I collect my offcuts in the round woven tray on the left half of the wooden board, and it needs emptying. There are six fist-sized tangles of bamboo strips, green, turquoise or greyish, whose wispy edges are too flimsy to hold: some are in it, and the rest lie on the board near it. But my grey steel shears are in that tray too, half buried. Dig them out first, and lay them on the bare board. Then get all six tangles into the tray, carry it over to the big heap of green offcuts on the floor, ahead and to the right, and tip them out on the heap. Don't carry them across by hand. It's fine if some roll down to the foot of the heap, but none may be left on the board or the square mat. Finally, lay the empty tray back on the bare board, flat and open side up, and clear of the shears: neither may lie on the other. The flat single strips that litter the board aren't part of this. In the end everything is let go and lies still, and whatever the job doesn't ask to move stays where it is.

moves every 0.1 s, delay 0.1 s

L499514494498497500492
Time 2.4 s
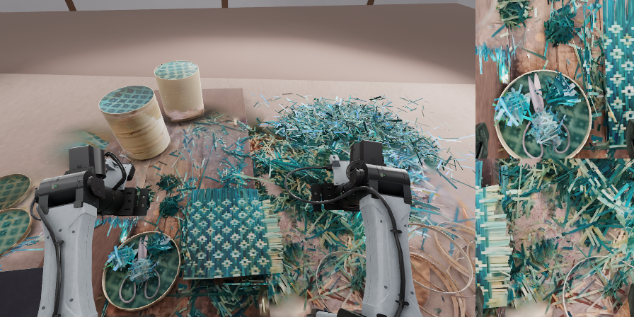C544 R560632345491590543600508503098 L423632336502587548600496503098

L498528489497495499492
L498539483496493499495
L497525487498494499500
L494522489500492500500
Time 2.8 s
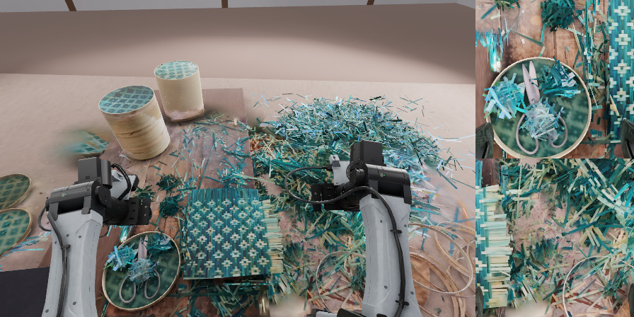C544 R560632345491590543600508503098 L424642332503590543600494506091

L493525490500491500500
L494537484498490500500
L495525488499492500500
L494524490499492501500
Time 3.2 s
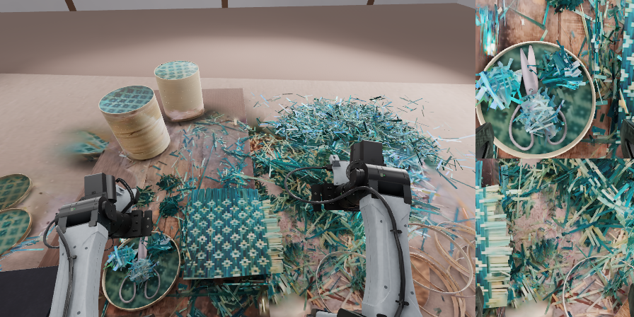C544 R560632345491590543600508503098 L424652328501592539599494512091

L493526490499491501500
L493537484497490500500
L494526487498491500500
L494525489499491500500
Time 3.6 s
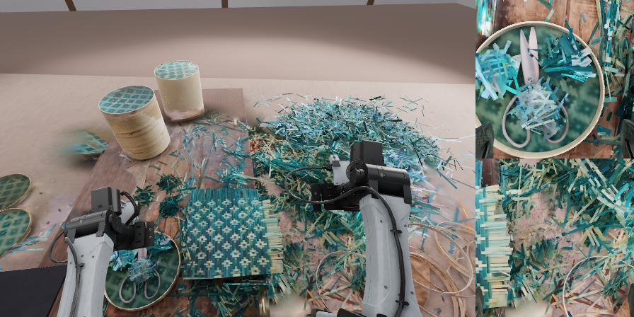C544 R560632345491590543600508503098 L423662324499593536598494519091

L494527489499491501500
L494535484497491500500
L494527487498492500500
L494521491499493501500
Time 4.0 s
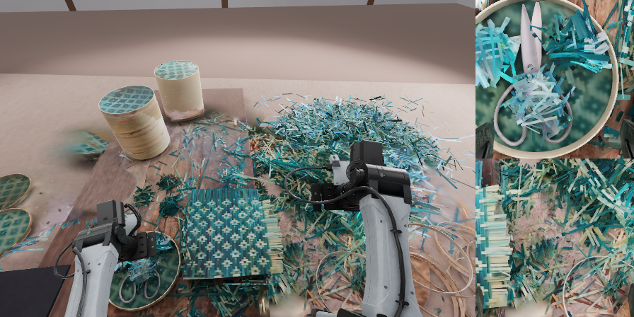C544 R560632345491590543600508503098 L422672319498595532596493526091

L494517493500493501500
L495518491499494501500
L496516491499494501500
L496513493499495501500
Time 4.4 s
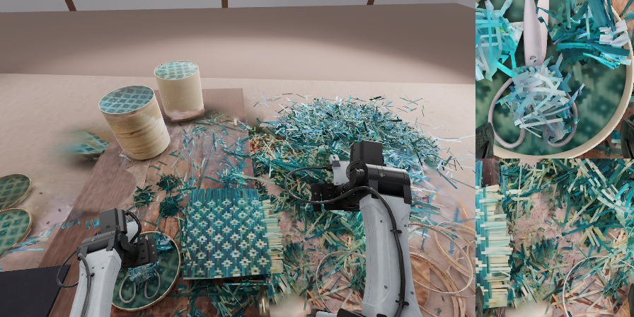C544 R560632345491590543600508503098 L422679317497595530595494531091

L496510494499495501500
L496509494499496501500
L497509493499496500500
L497510492499496500500
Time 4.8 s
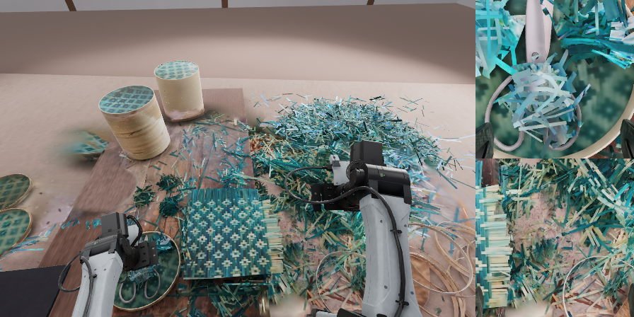C544 R560632345491590543600508503098 L421682316496595529594494533091

L498509492499496500500
L498507494499497500500
L499503495499497501500
L498502496
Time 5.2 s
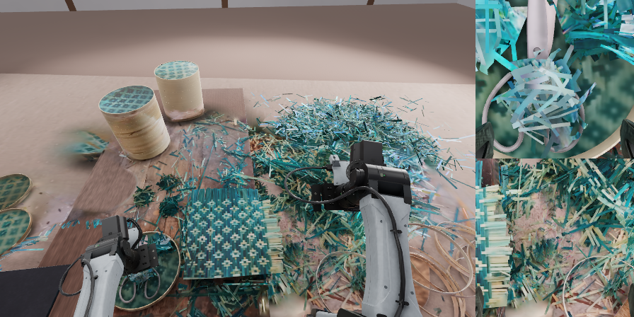C544 R560632345491590543600508503098 L421684315495596529594494535091

L499502495
L499502495
L500502495
L500501495
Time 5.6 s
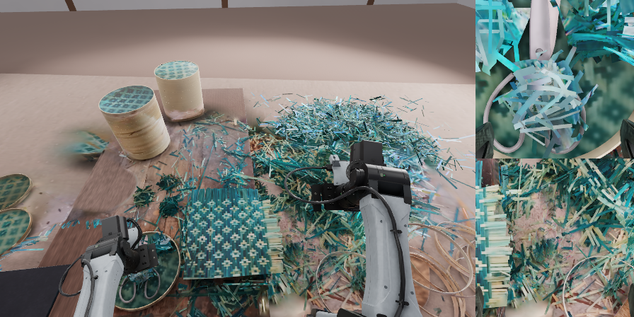C544 R560632345491590543600508503098 L421684315494596529593495536091

L500501496
L501501497
L501501497
L501501498
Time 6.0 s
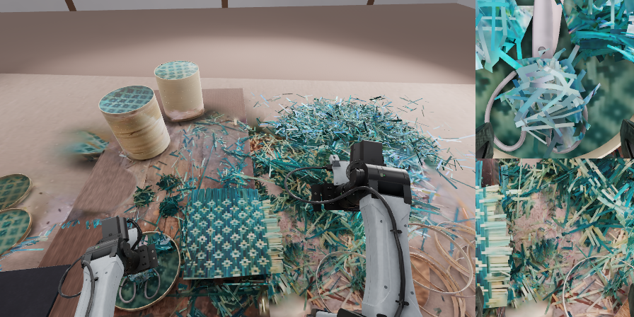C544 R560632345491590543600508503098 L421685315494596529593495537091

hold
hold
hold
hold
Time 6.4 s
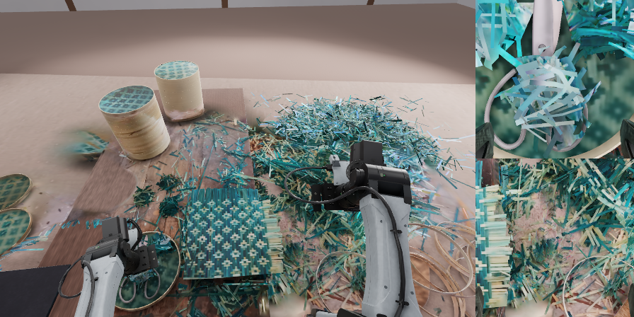C544 R560632345491590543600508503098 L421685314494596528593495537091

hold
L498512502
L495523504
L493530507
L491527511
L491520515504501501500
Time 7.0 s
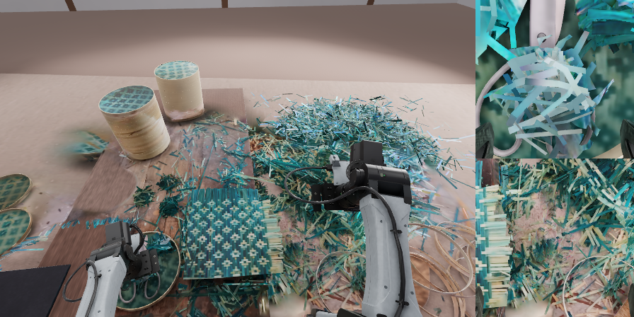C544 R560632345491590543600508503098 L421692313495597524592495538091

L492511514505501502500
L493509513505501501500
L494508511505501501500
L494510510503502501500
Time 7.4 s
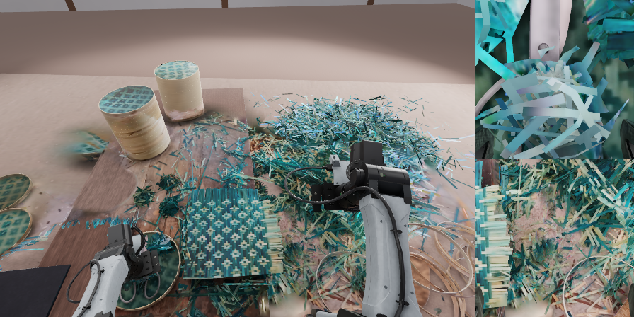C544 R560632345491590543600508503098 L419697315494597525592496538091

L495509509503502500500
L496508509503502500500
L496508508503501500500
L497509508
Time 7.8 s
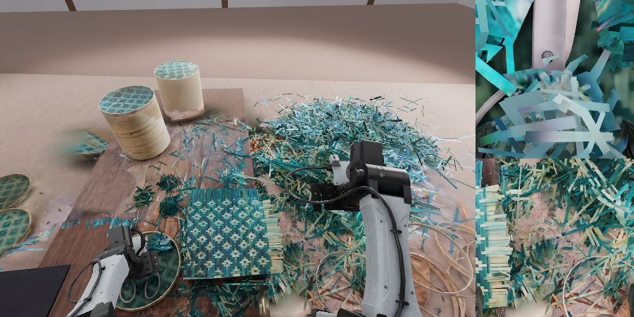C544 R560632345491590543600508503098 L418700316494596526592496538091

L497507507
L497504506502501500495
L498501506502501500495
L498500505502502500490
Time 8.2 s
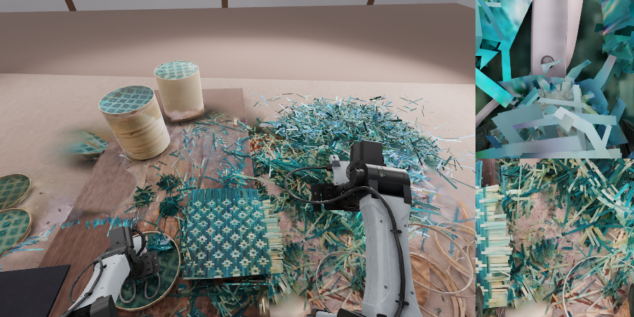C544 R560632345491590543600508503098 L418702316493596526592496538087

L499501504502502500490
L499501504502501500490
L499501503501501500490
L500500502501501499490
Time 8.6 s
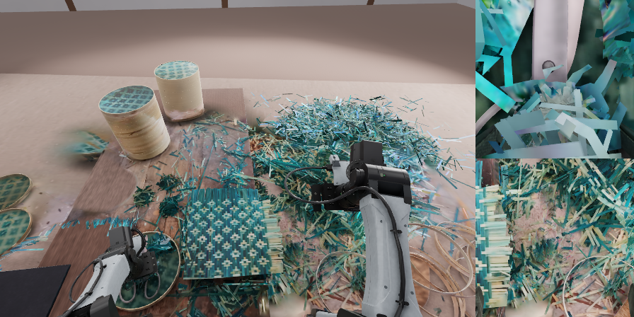C544 R560632345491590543600508503098 L417702317493596527593496538073

L500500502501501499490
L501500502501500499490
L501500502500500500490
L501500501500500500490
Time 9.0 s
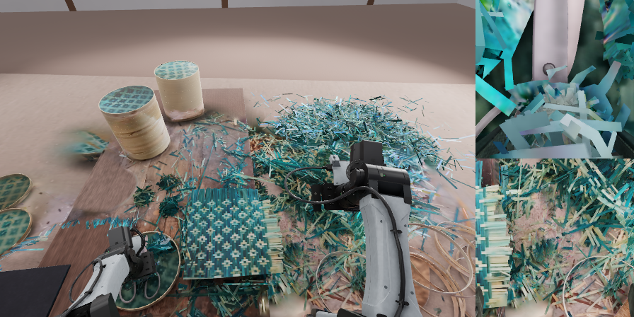C544 R560632345491590543600508503098 L417702317493596527593496537065

L501499501500500500490
L500499500500500500495
L500499500500500500495
L500499500500500500495
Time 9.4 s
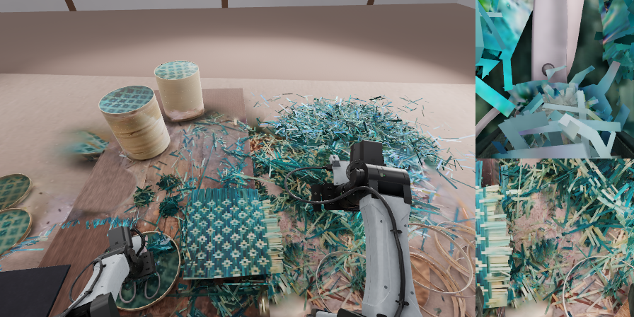C544 R560632345491590543600508503098 L417702317494596528593495537064

L500499500500500500505
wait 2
L505479502
L511458505501499499500
L523456510505494496500
L533466511509488493500
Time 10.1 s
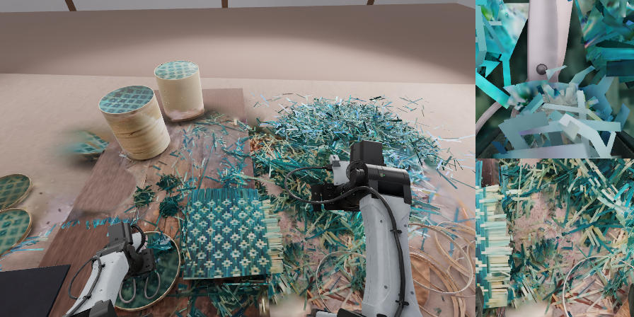C544 R560632345491590543600508503098 L419696319494595530593494536064

L529488501504488491500
L529502500504486489500
L527509504505485489500
L528510506507486491500
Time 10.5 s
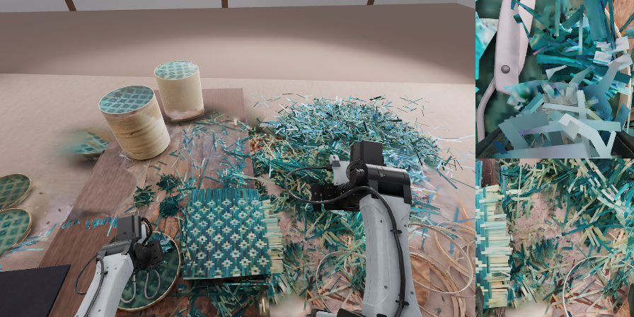C544 R560632345491590543600508503098 L428690322498593536589485543064

L519512508507489494500
L508512508506491497500
L503513507505493498500
L502512507503496499500
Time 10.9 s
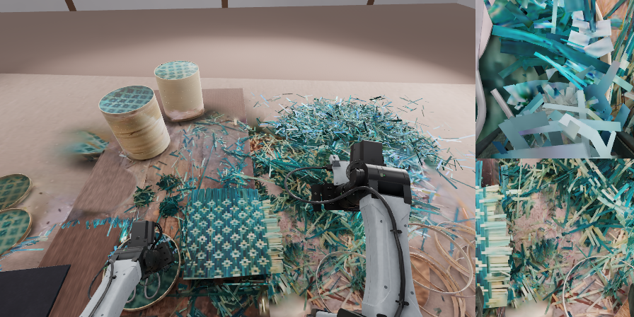C544 R560632345491590543600508503098 L435694322501592539584478549064

L502511506503498500500
L501510505
L501509504
L501510504
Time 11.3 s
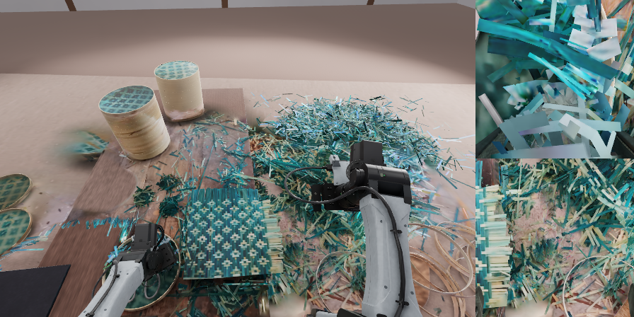C544 R560632345491590543600508503098 L436698323502592540583476551064

L501510504
L500507503
L499504502
L499501502
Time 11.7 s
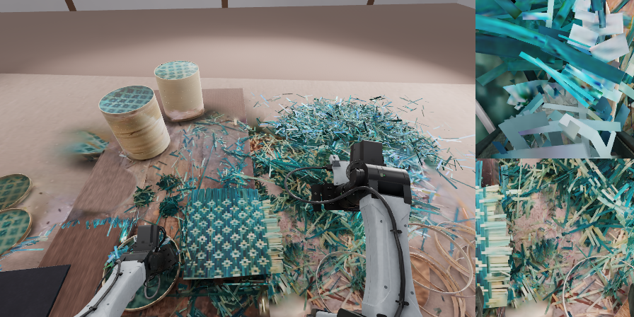C544 R560632345491590543600508503098 L437701324502591541583476551064

L499502501
L499502500
L499502500
L498502499
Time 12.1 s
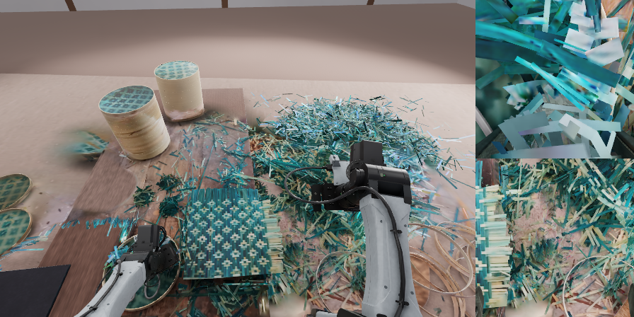C544 R560632345491590543600508503098 L437701324502591542583475550064

L498501499
L498500500
hold
hold
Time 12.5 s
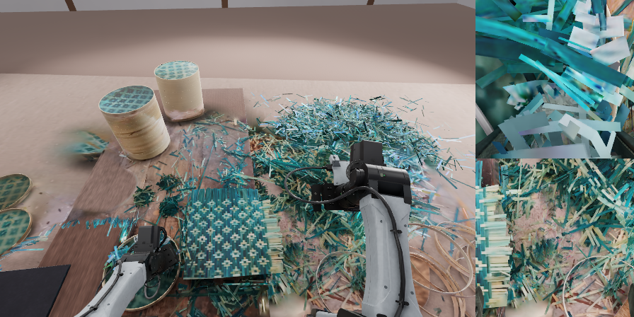C544 R560632345491590543600508503098 L437701324501591541583476551064

hold
hold
L500500500500500500516
L500500500500500500516
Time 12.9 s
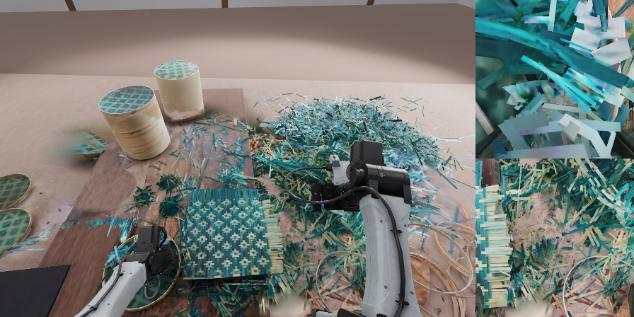C544 R560632345491590543600508503098 L436701324501591541583476551066

L500500500500500500510
hold
hold
hold
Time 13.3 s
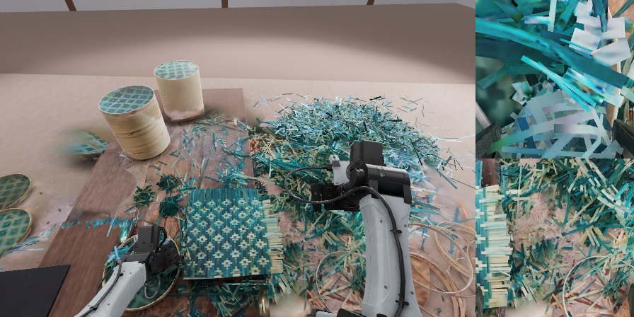C544 R560632345491590543600508503098 L436701324501591542583476551079

L501478493
L502455485
L492449483500504503495
L483457482498508505495
L471489483492512508490
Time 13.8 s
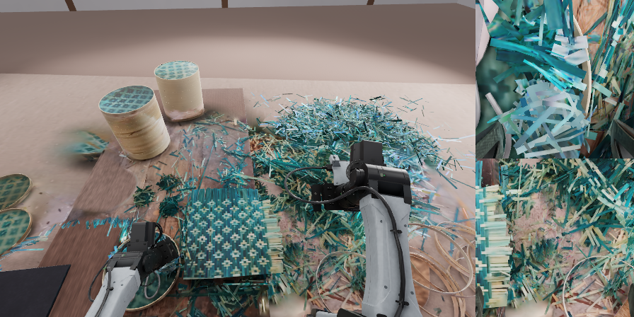C544 R560632345491590543600508503098 L435688324499588548584474549076

L467507489490515508490
L469512499493518508490
L480506505497517505490
L483500511502516505490
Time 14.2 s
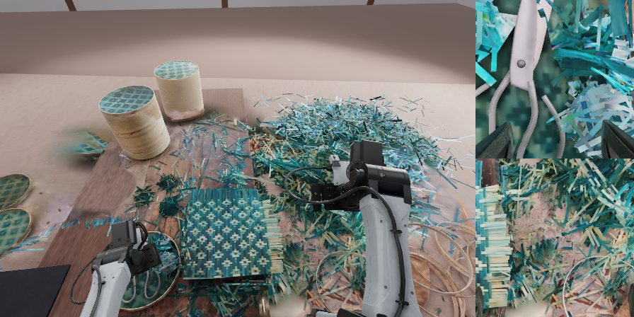C544 R560632345491590543600508503098 L424690319495593537588487545061

L484497514504515505490
L483498514504513505490
L484498514504511504490
L487496513504509504494
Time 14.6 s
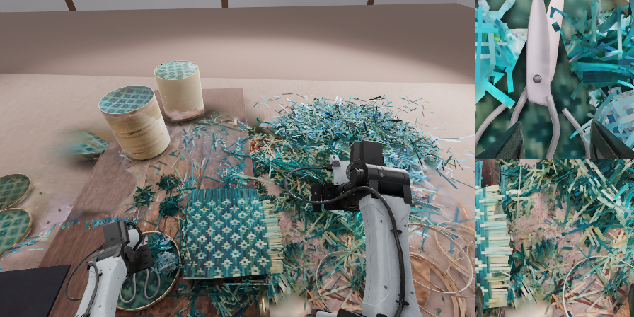C544 R560632345491590543600508503098 L418693321494593537593492535046

L489496513504508503500
L490495512504507502500
L489495511504506502500
L489495511504506502500
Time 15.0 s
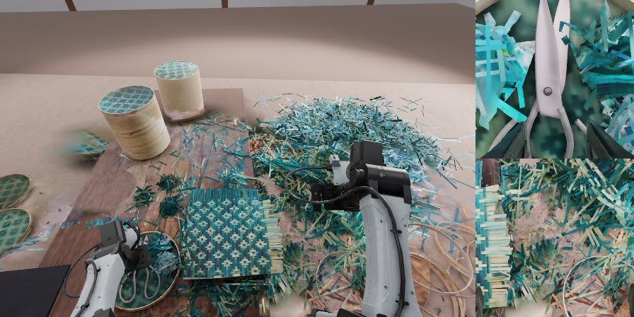C544 R560632345491590543600508503098 L415694322494592538595495530043

L491495510504506501500
L494494510504505501500
L497493509504504500500
L498493509504503500500
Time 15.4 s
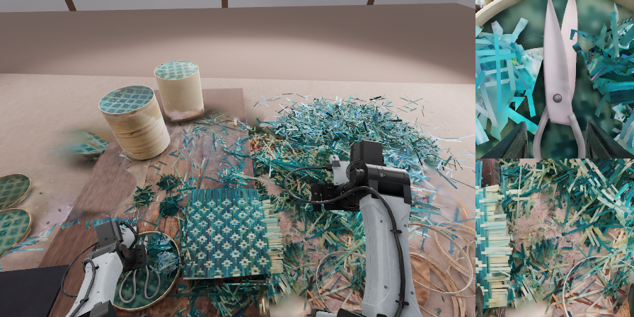C544 R560632345491590543600508503098 L412694323493592538596496526043

L499493508503502499500
L499493507503502499500
L499495506503501499500
L500498502
